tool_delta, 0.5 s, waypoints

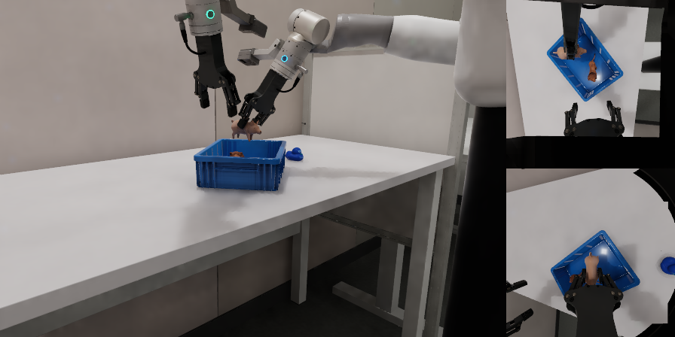R -13 103 888, -52 85 6, 60 31 73, 29. L -67 50 740, 9 95 31, 73 15 -67, 72. Camera 219, 0 23 97, 100 -1 0

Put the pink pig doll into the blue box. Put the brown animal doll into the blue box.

R485507542506494482471 L476501488500500500501
